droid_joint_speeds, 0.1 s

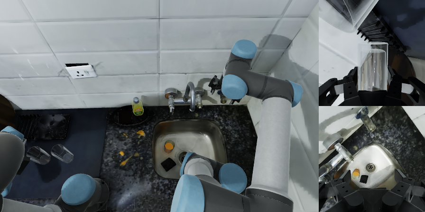R joints -205 -117 116 -90 -91 17, 332 -316 312, 1 -2 -100, -66 -75 1, 85. L joints -123 -83 129 -20 121 -22, 255 703 137, 86 35 -38, -51 66 -55, 51. Camera -137 -1 1042, 52 -3 -86, -6 -100 0

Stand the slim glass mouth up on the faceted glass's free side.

[0.00, 0.00, 0.00, 0.00, 0.00, 0.00, 0.00, 0.62, 0.66, -0.07, -0.93, 1.16, 1.46, 0.59]
